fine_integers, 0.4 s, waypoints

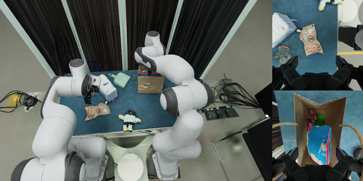R 578 -148 277, 0 -1 -100, -100 1 0, 85. L 324 250 309, -1 2 -100, -100 1 1, 85. Camera -191 -11 1220, 52 -3 -85, -3 -100 2
57752,-14836,27684,22093,-22262,126,8484,32449,24967,30884,-22117,22287,355,8494

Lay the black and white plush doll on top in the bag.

57549,-18238,32470,22072,-22244,21,8478,32449,24967,30882,-22116,22287,355,8495
